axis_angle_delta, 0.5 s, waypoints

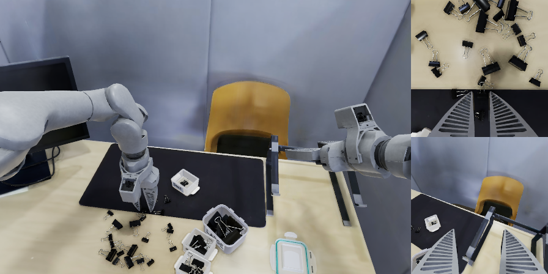R 595 -211 290, 70 32 -64, 42 -91 0, 88. L 562 224 25, 2 -1 -100, 2 100 -1, 28. Camera 20 12 800, 76 5 -65, 9 -100 3

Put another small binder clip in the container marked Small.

right position: 0.0 0.0 0.0; rotation: 0.55 0.78 0.30 0.1; gripper: 9.0
left position: 0.2 0.1 -0.4; rotation: 0.96 -0.21 0.18 0.2; gripper: 0.9
